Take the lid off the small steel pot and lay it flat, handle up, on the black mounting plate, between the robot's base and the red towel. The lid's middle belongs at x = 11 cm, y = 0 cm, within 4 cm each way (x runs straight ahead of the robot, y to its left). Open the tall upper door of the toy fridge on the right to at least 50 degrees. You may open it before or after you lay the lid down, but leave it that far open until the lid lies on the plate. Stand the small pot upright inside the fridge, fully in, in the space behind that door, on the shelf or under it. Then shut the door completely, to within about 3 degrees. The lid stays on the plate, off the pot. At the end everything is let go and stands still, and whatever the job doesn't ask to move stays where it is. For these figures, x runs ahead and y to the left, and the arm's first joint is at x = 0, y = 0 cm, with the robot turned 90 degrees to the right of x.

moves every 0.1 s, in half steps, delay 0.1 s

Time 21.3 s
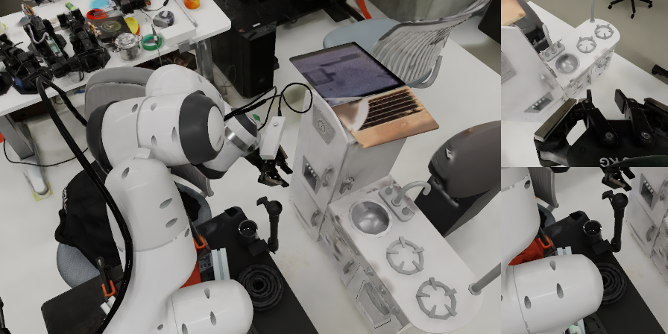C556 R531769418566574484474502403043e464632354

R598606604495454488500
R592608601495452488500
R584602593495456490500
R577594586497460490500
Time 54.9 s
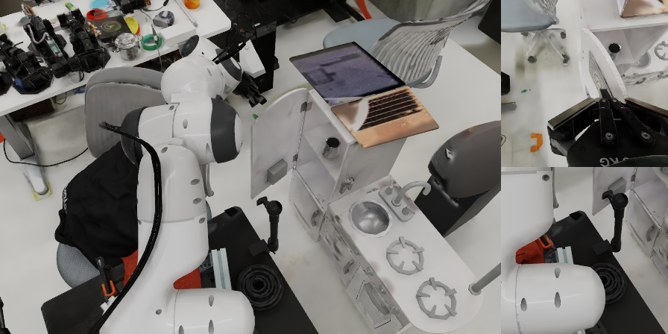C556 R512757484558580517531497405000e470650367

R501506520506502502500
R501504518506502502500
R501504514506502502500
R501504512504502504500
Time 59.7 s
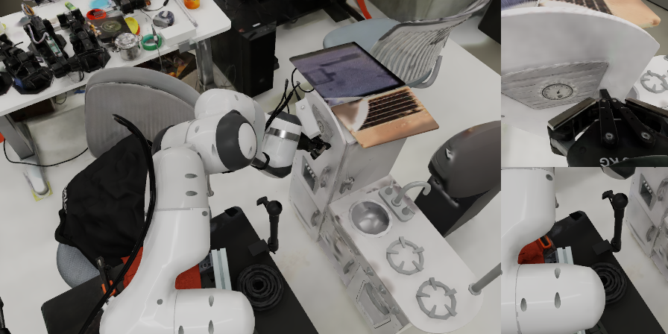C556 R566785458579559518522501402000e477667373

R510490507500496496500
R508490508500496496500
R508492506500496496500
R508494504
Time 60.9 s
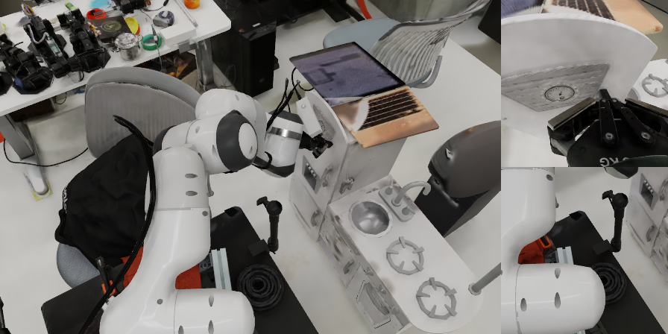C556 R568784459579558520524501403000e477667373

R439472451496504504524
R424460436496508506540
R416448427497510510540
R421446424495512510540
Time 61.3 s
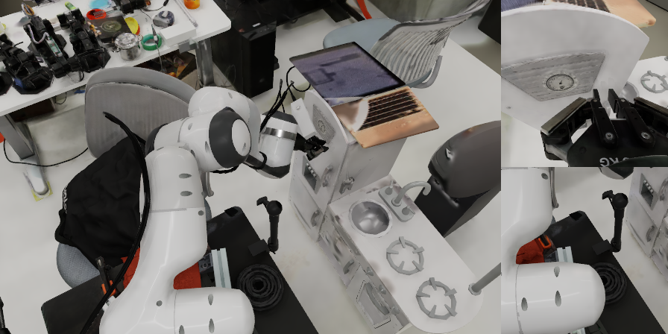C556 R562783457579559520524501403026e474664372

R431446424494514508540
R446456431494514506540
R456466436494512506540
R467476446494512504532
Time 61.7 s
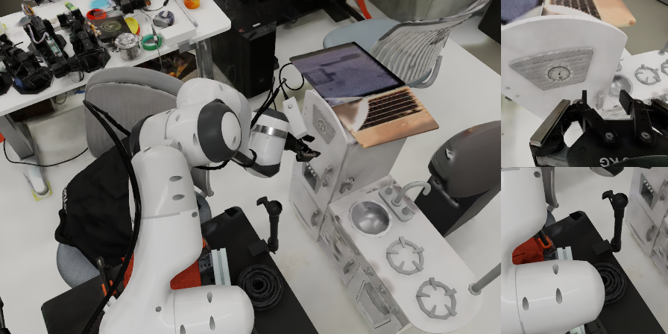C556 R554777452577561518522502402061e470655369

R475482455494510502523
R480486461494510502514
R482486467496508500505
R482486469496508500500
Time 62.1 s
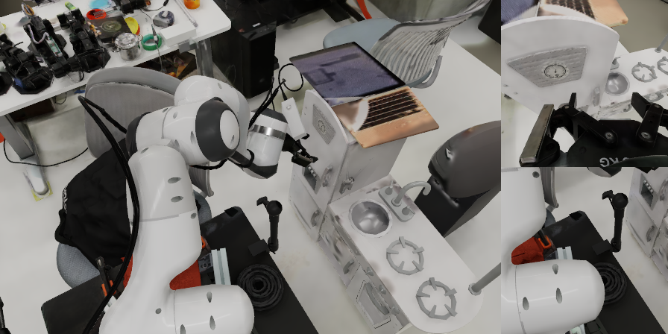C556 R552777450576563517521502402089e469652368

R482486471496508500500
R484486475496508500500
R489488483
R495492490
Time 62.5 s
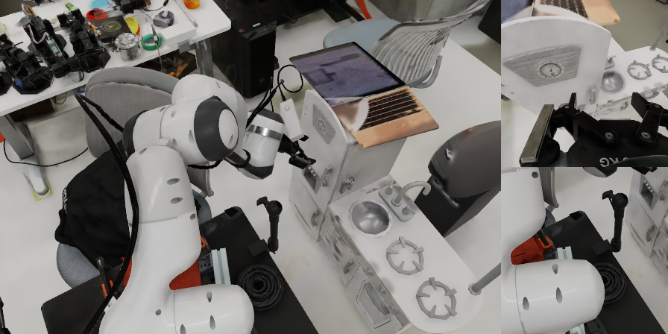C556 R551775447577563514517501402089e469650367

R502496496
R504502500
R504504502
R504504504
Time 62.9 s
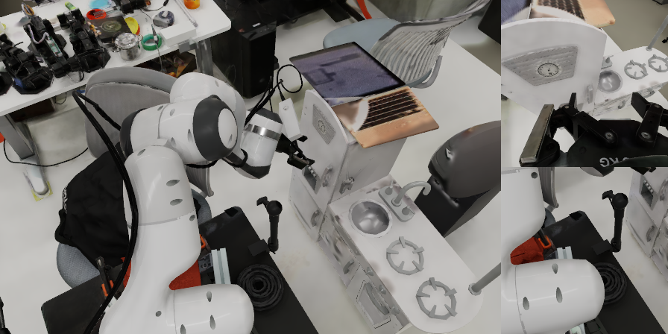C556 R550774445577563513517500401089e468648366

R504504506
R504504506
R504504506
R504504506
R504504506
R504504506
R502504506
R502504506
R500504506
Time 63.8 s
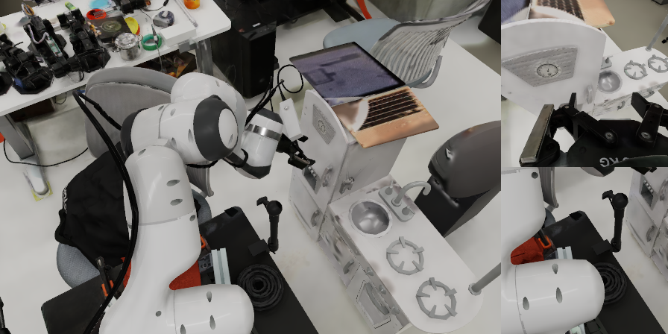C556 R550774445577563513517500401089e469648366

R500504504
R500504502
hold
hold
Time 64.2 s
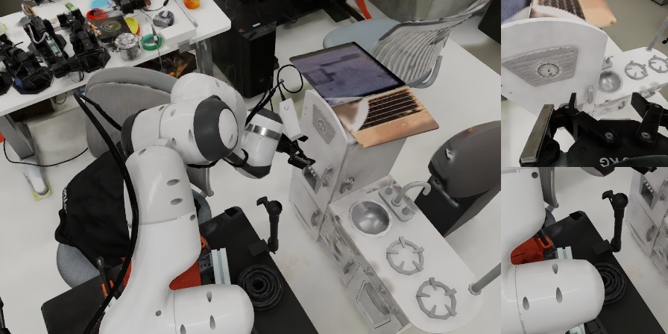C556 R550775446577563513517500401089e469649366

hold
hold
hold
hold
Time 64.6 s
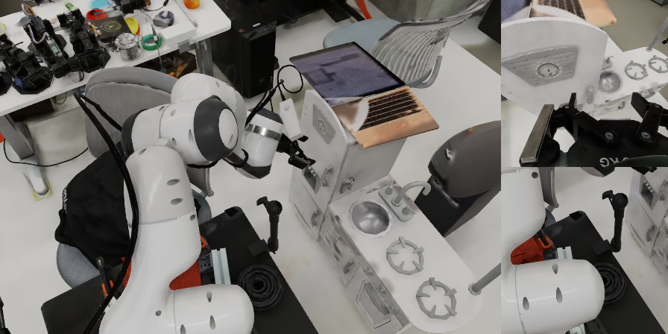C556 R550775446577563513517500401089e469649367

hold
hold
hold
hold
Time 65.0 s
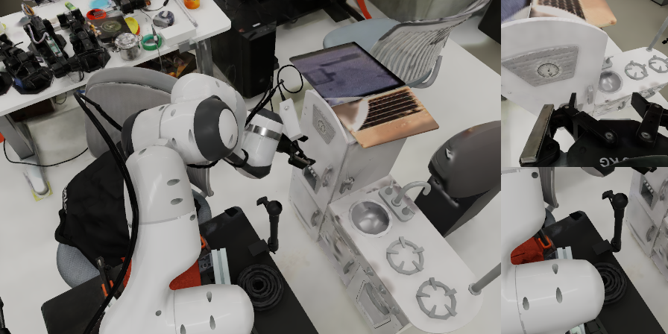C556 R550775446577563513517500401089e469649367

hold
hold
hold
hold
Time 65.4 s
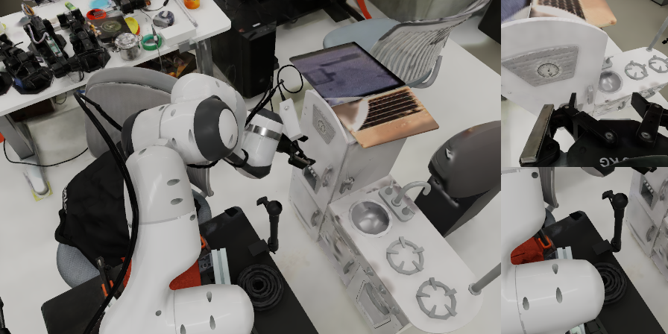C556 R550775446577563513517500401089e469649367

done
